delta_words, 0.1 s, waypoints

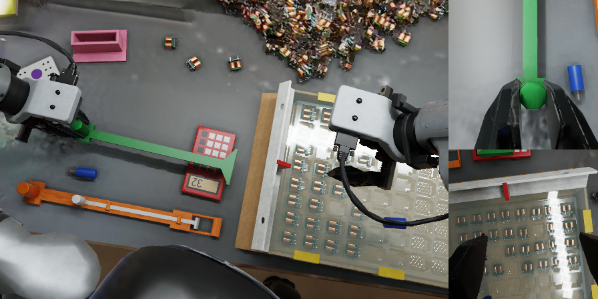R 151 582 146, -47 87 13, 28 1 96, 79. L -212 666 190, 55 82 -15, -24 -2 -97, 18. Camera 724, 0 97 23, 100 0 0

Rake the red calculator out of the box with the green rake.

R right 0 tipaway 0 open 1 L left 1 up 3 away 4 tipaway 1 ccw 1 close 18
